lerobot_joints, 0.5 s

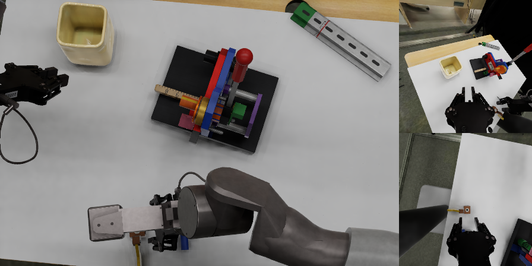R joints 30 23 -80 -104 -9 56 47, 199 74 49, -8 36 -93, 98 18 -1, 37. L joints -5 76 31 -111 -80 31 -8, 403 242 172, 45 -55 -70, -46 -82 34, 18. Camera 149 -7 1087, 20 2 -98, 10 -99 0
{"right_j1.pos": 30.4, "right_j2.pos": 22.6, "right_j3.pos": -80.1, "right_j4.pos": -103.6, "right_j5.pos": -9.4, "right_j6.pos": 55.7, "right_j7.pos": 47.1, "right_grip.pos": 53, "left_j1.pos": -4.8, "left_j2.pos": 76.3, "left_j3.pos": 31.3, "left_j4.pos": -110.6, "left_j5.pos": -80.1, "left_j6.pos": 31.0, "left_j7.pos": -8.4, "left_grip.pos": 26}

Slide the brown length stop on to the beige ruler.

{"right_j1.pos": 28.5, "right_j2.pos": 20.9, "right_j3.pos": -80.0, "right_j4.pos": -100.1, "right_j5.pos": -9.1, "right_j6.pos": 54.2, "right_j7.pos": 45.6, "right_grip.pos": 54, "left_j1.pos": -4.8, "left_j2.pos": 76.3, "left_j3.pos": 31.3, "left_j4.pos": -110.6, "left_j5.pos": -80.1, "left_j6.pos": 31.0, "left_j7.pos": -8.4, "left_grip.pos": 28}
